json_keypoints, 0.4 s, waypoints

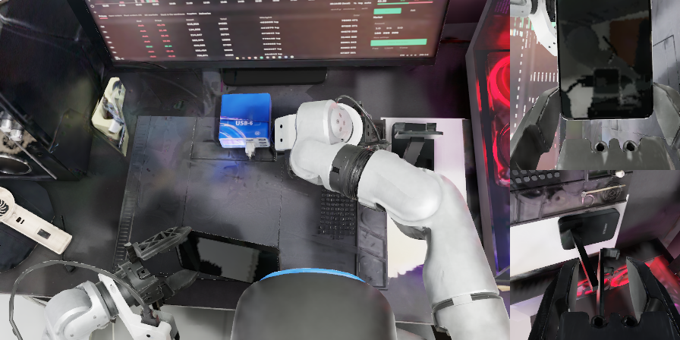R 362 -61 119, 32 -41 -85, 94 1 35, 41. L 168 190 149, 59 -75 -30, -47 -2 -88, 78. Camera 2 8 856, 38 12 -92, 5 -99 -11
{"right": {"points": [323.1, -11.4, 221.5, 333.2, -61.4, 108.7, 390.3, -60.8, 130.0]}, "left": {"points": [97.5, 280.2, 184.5, 145.1, 189.0, 105.7, 190.9, 190.7, 191.8]}}

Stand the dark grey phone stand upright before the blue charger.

{"right": {"points": [325.1, -16.6, 228.0, 336.1, -72.9, 118.4, 391.9, -73.8, 141.0]}, "left": {"points": [97.5, 280.2, 184.5, 151.6, 189.3, 117.9, 184.3, 190.4, 179.7]}}
